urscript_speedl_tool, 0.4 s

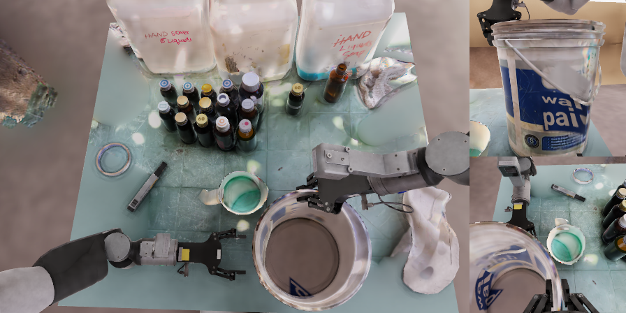R 79 632 157, -71 70 0, 3 3 100, 12. L -50 795 63, 99 15 -2, -2 0 -100, 68. Camera 853, -7 94 35, 100 8 0

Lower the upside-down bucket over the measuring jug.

speedl(in_tool([-0.003, 0.001, 0.003, 0.03, 0.00, -0.01]), a=5) # right
rq_move(111) # right
speedl(in_tool([0.001, 0.001, 0.000, 0.00, -0.01, 0.00]), a=5) # left
rq_move(5) # left
